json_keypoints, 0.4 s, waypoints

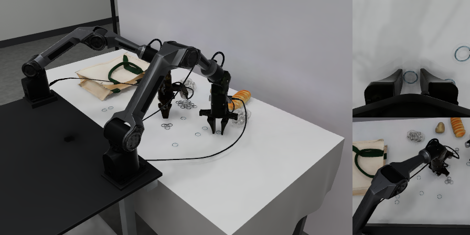R 446 -264 13, 2 -5 -100, -50 86 -5, 26. L 376 -32 13, 0 -2 -100, 67 75 -1, 26. Camera -383 -967 727, 56 64 -52, 75 -66 0
{"right": {"points": [442.8, -258.2, 133.0, 457.3, -283.4, 14.4, 434.2, -243.9, 12.0]}, "left": {"points": [375.3, -30.1, 132.7, 391.3, -15.1, 12.5, 360.5, -49.7, 13.0]}}

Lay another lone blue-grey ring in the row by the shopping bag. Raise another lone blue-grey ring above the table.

{"right": {"points": [444.3, -258.7, 125.0, 457.2, -282.2, 6.3, 437.3, -247.8, 4.0]}, "left": {"points": [372.8, -28.7, 123.7, 385.9, -15.1, 3.5, 359.4, -44.5, 3.8]}}
